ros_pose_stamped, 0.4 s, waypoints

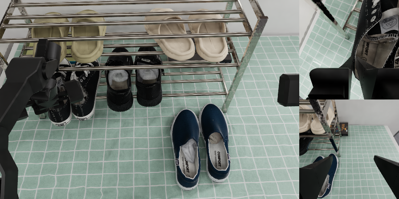R 349 -301 317, 75 -2 -66, -1 -100 1, 86. L 424 342 138, 26 29 -92, 46 -88 -15, 4. Camera 8 58 746, 58 -2 -81, -3 -100 0
right_pose: {position: {x: 0.3493, y: -0.3010, z: 0.3165}, orientation: {x: 0.911, y: -0.004, z: 0.413, w: 0.007}}
right_gripper: {position: 0.0860}
left_pose: {position: {x: 0.4242, y: 0.3416, z: 0.1382}, orientation: {x: -0.955, y: -0.218, z: -0.161, w: 0.117}}
left_gripper: {position: 0.0040}

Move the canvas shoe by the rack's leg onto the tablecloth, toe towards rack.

left_pose: {position: {x: 0.4234, y: 0.3416, z: 0.1486}, orientation: {x: -0.955, y: -0.219, z: -0.165, w: 0.117}}
left_gripper: {position: 0.0000}
